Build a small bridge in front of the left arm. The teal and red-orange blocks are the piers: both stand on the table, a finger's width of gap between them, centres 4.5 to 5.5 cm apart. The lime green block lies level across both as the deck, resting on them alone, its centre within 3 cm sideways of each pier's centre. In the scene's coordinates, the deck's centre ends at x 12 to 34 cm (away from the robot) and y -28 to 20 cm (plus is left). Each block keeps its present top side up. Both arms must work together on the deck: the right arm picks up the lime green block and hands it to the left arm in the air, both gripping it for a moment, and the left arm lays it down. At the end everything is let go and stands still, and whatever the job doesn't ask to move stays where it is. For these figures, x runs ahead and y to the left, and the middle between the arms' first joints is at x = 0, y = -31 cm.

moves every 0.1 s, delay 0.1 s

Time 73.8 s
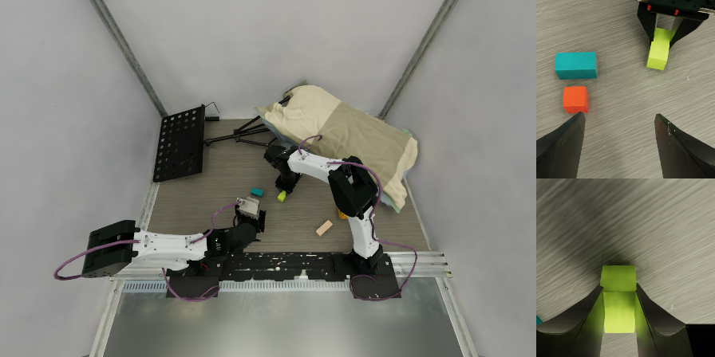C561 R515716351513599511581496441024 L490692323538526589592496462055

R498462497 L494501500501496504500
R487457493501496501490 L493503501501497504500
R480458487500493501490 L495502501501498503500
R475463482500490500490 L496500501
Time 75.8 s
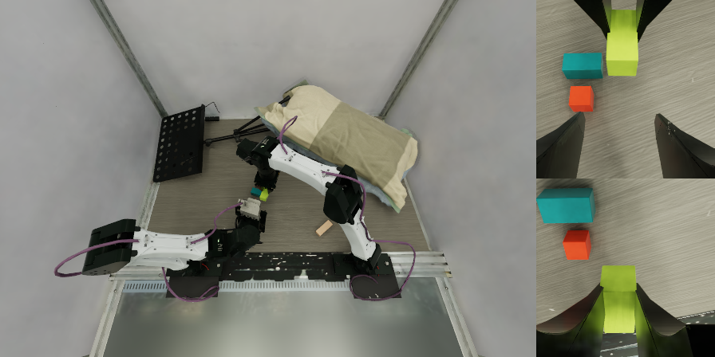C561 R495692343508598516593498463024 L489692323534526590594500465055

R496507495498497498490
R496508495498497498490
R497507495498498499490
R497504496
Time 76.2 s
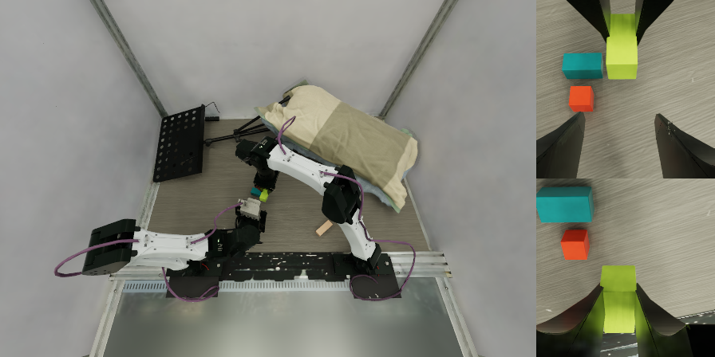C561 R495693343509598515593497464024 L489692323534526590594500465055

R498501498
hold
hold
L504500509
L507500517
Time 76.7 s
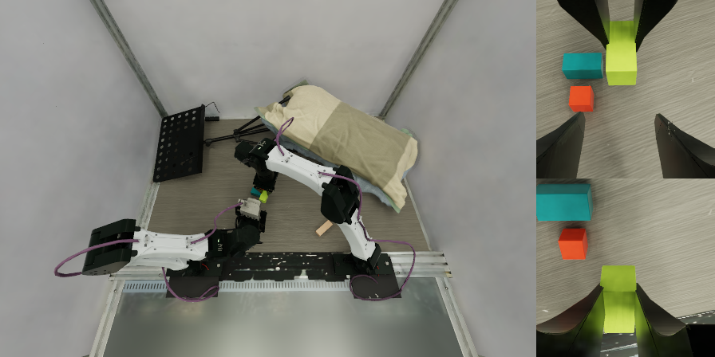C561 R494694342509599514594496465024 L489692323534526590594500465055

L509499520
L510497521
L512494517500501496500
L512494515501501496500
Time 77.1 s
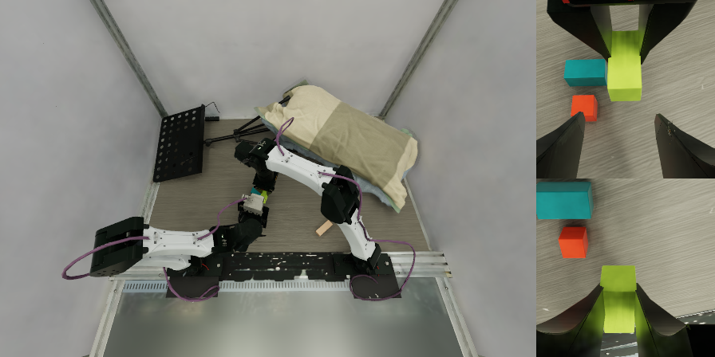C561 R494694342509599514594496465024 L490693328532528591594503466055

L510495514501501496500
L508495513501501496500
L506495510500501496500
L506494510500501496500
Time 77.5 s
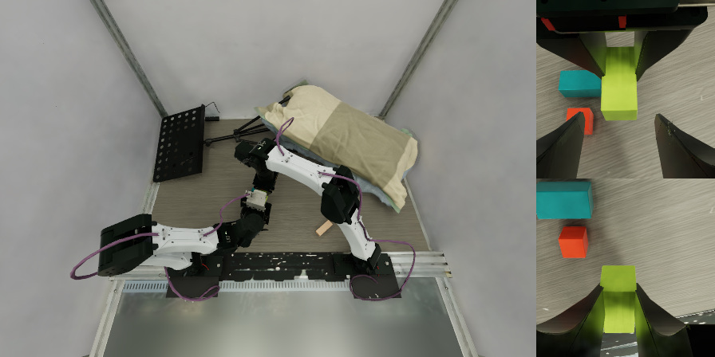C561 R494694342509599514594496465024 L492694332532528591594502466055

L506495510500501496500
L506497512501501497500
L505497509501501497495
L504496507501501497495
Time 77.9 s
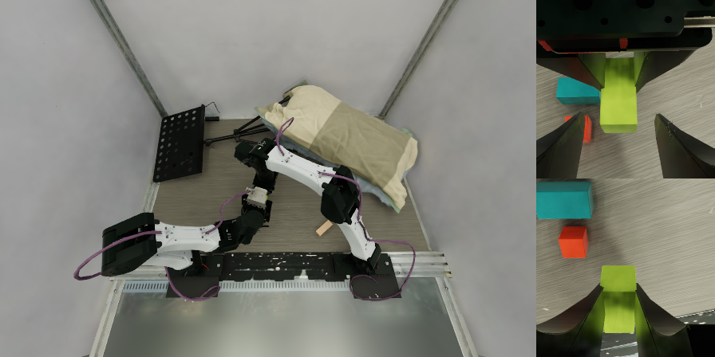C561 R494694342509599514594496465024 L493694333533528590594502466055

L504493505501501497500
L503493504501500497500
L502494504501500497500
L501495504500500497500
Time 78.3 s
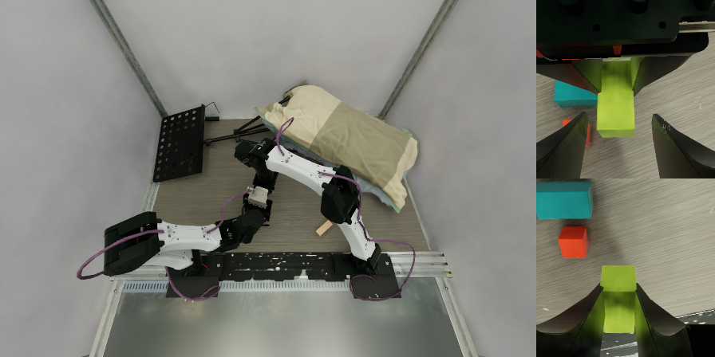C561 R494694342509599514594496465024 L494694334533528590594502465051

L501496504500500497493
L501497503500500498493
L502496501501500498495
L502497500
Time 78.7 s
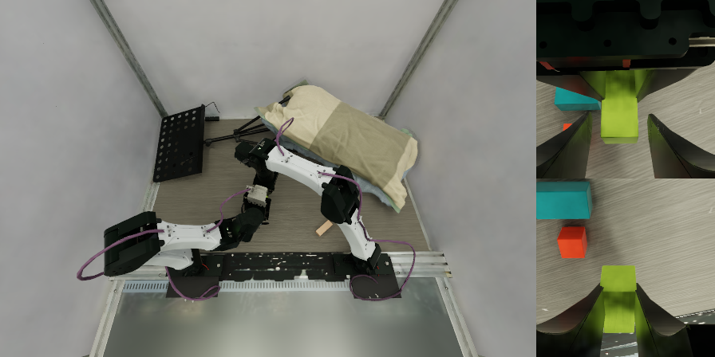C561 R494694342509599514594496465024 L494693335534527590594500465044

L501498500
hold
L499500499500500500494
L499501499500500501494
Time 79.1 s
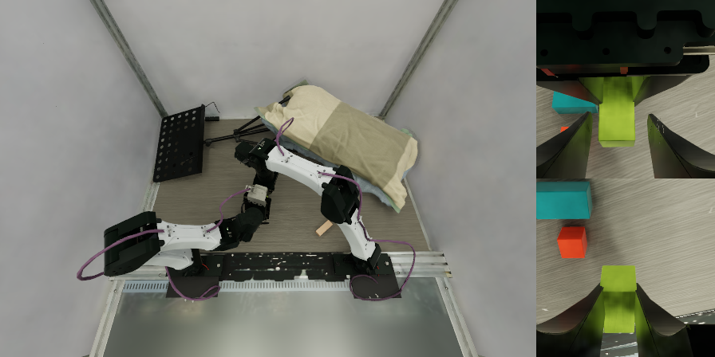C561 R494694342509599514594496465024 L494692335534526590594499465044

L499501499500500501495
hold
hold
hold
L499501500500500500462
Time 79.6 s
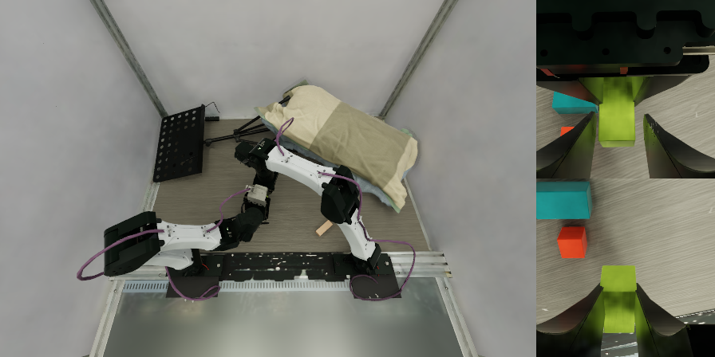C561 R494694342509599514594496465024 L494692335534526590594499465038

L498501500500499500462
L499501500500499500476
L499501499500500500477
L499501500500499500477
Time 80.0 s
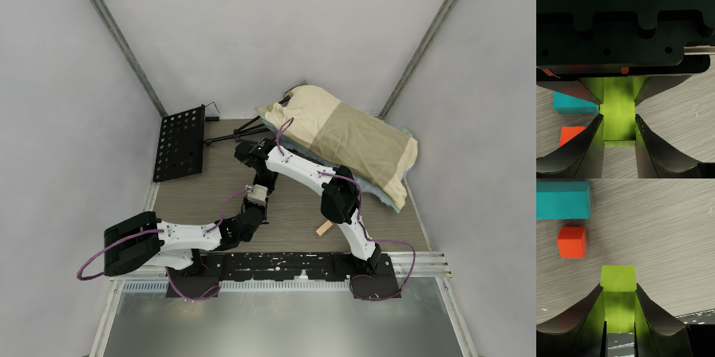C561 R494694342509599514594496465024 L494692335534526590594499465024

L499501500500499500477
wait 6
R500499501501500500533
R500499501501500500533
R501500501500500500531
R501499500
L502501499
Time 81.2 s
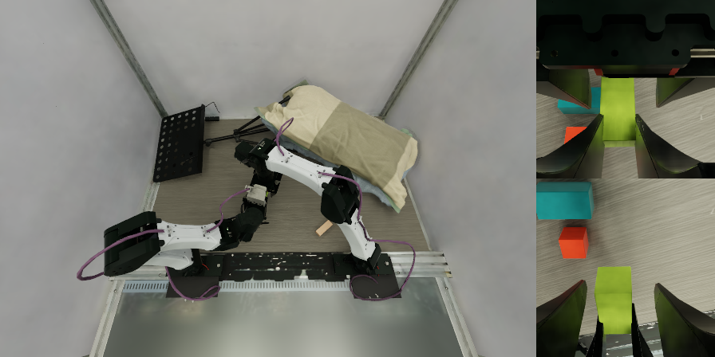C561 R494694342509599514594496465055 L493692336532525591594500467024

L502501499
L502501499
R504486507502500499500 L502501499
R507473515505500498500 L502501499
R507468517506500498500 L502501499
R520470517506493497500 L502501499
R535479512503486493500
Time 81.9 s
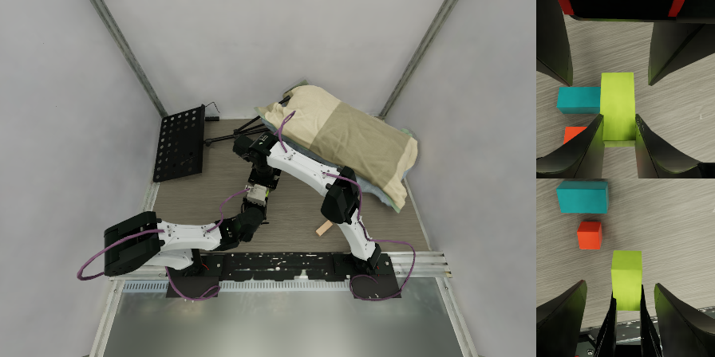C561 R492686344505598519594502466055 L493692335532526591594500467024

R535489509501487493500
R539484506502483495500 L490504508
R538482503502479498500 L480508517
R540483501502476499500 L471516523
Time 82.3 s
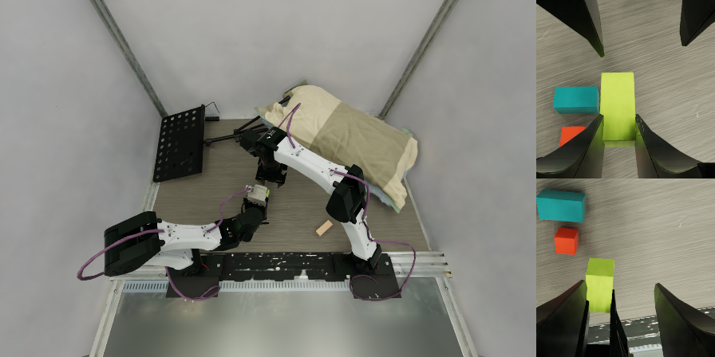C561 R502684346509598519597496477055 L494693336534526590594499465024

R536483505503475501500 L466520525
R525487506503479502500 L478515518
R521491505502480503500 L490513511503503499490
R517493504501480503500 L498509506504503497490
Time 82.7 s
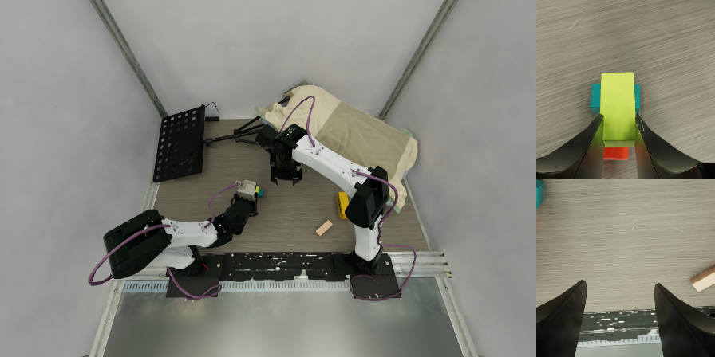C561 R513680345507597522600494496055 L484700343531529591595499468024

R518495504501482502500 L499508504504502497490
R513493505501485503500 L497503504504501497490
R510493505502487503500 L497497505504500497490
R508494504501489503500 L496495504504500498490
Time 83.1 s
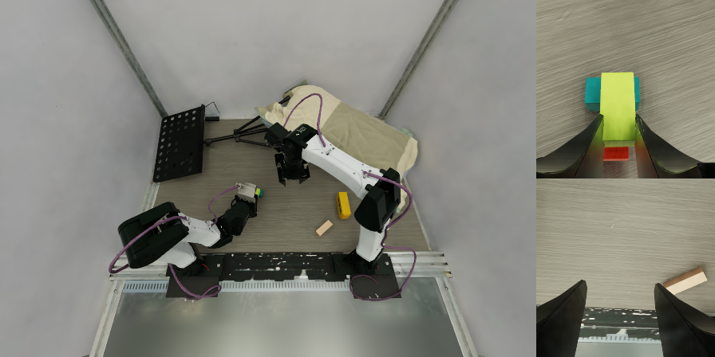C561 R519679344503598522599494510055 L484704343534528590594498465024

R508495503501490503500 L495498503503499499490
R508495504501491503500 L494501502
R508495504501491503500 L493503502
R508494504501491503500 L493502502
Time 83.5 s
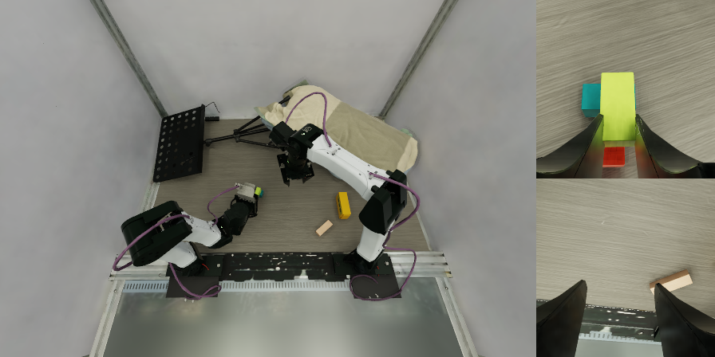C561 R522678344502598522598494518055 L485704343535525590594496465024

R507495504501492503500 L493502502
R504496504501494503500 L493502502
R501497504501496503500 L493501502
R499497504501497503500 L492501502
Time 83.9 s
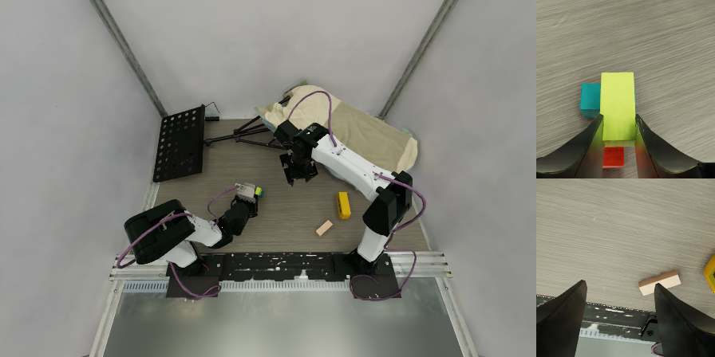C561 R524677344500598521597495524055 L485704343535525590594496465024

R498498504501498503500 L492500502
R498498504501499503500 L492501502
R498498504501499503500 L493501501
R499498504 L496499501
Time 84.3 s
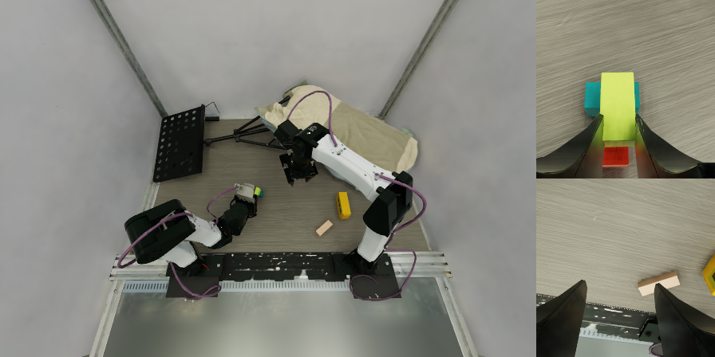C561 R524677344499598521597495525055 L484704343534525591594497465024

R499498503 L498499501
R499498501
hold
hold
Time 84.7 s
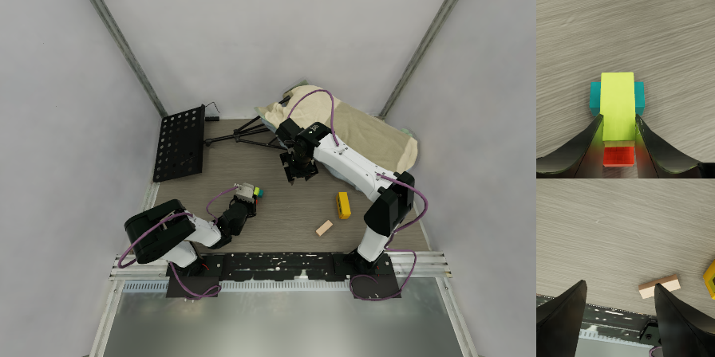C561 R524677345497597522597497525055 L483704344534525591594498466024

hold
L500505500500499501490
L500510500499498501490
L500512500499498502490
L500511500499497502490
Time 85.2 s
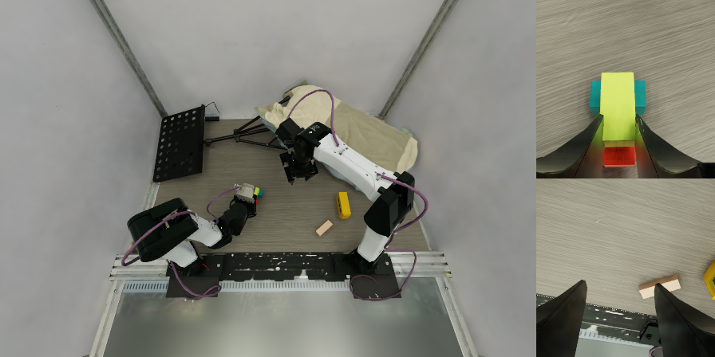C561 R524677345497597522597497526055 L483706344533526591594499466024

L502503500
L502501500
L502501499499499500523
L503501499499500500523
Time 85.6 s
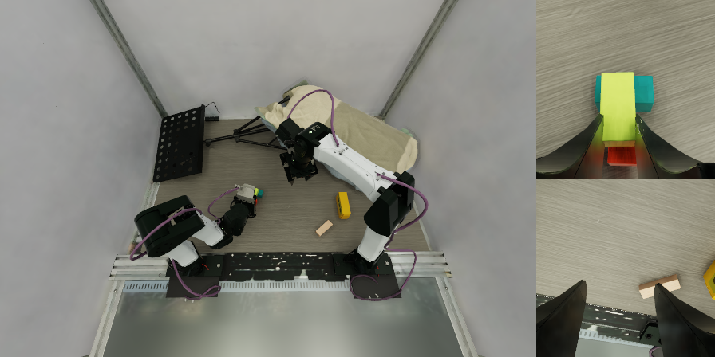C561 R524677345497597522597497526055 L482708344531526592595500468024

L504501499499500500522
L503501499
L503501499
L503500500
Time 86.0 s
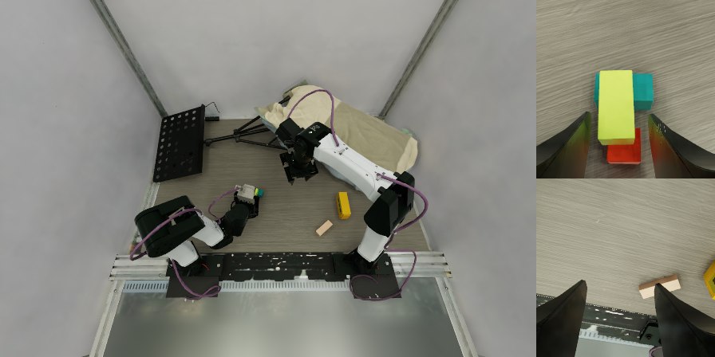C561 R524677345497597522597497526055 L482708344530527591595500468046

L503499501
L500493492
L495487483
L491478472
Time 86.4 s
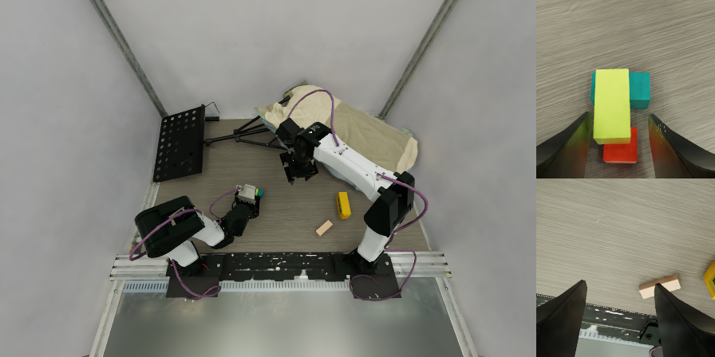C561 R524677345497597522597497526055 L484707342531527591595500468046

L485472466
L479479468498498503500
L476490472496497507500
L476508483495496511500
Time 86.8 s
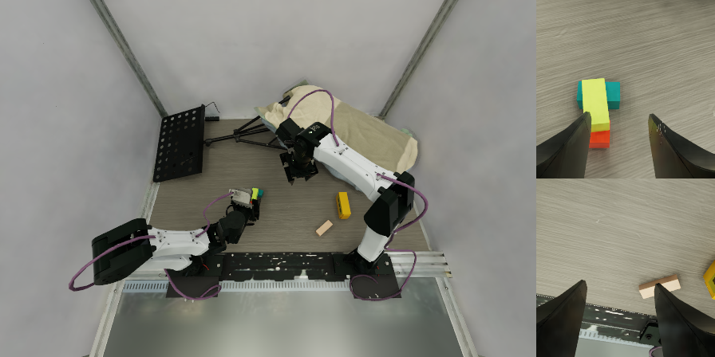C561 R524677345497597522597497526055 L485692334536519591593492465046

L481517490495497512500
L487517497496497510500
L492511499498498506500
L495506500499499503500
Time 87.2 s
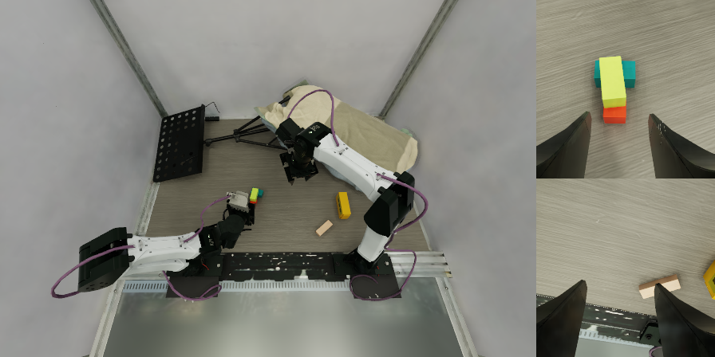C561 R524677345497597522597497526055 L480694331532525591595498468046

L497503500
L498502500
L498502500
hold
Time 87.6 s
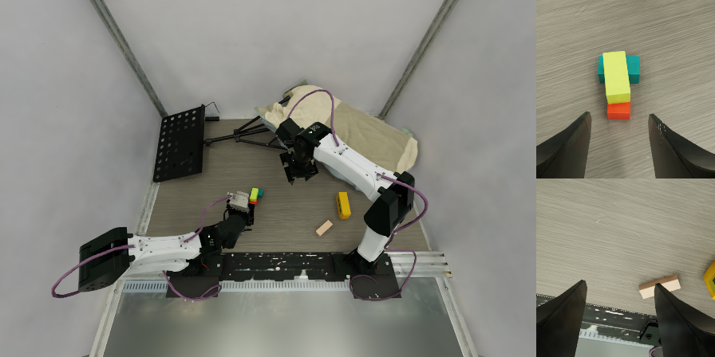C561 R524677345497597522597497526055 L479695331531526591595499468046

hold
hold
hold
hold
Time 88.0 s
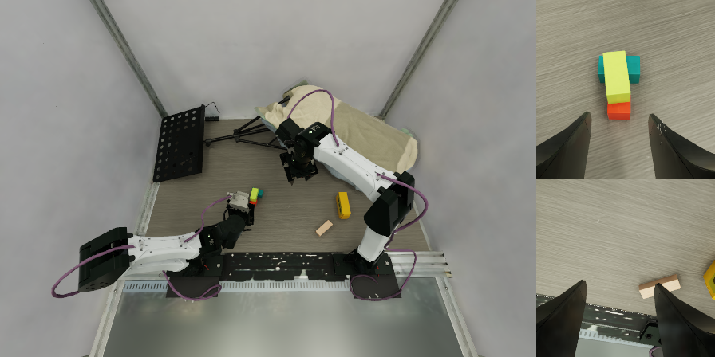C561 R524677345497597522597497526055 L479695331531526591595499468046

hold
hold
hold
hold
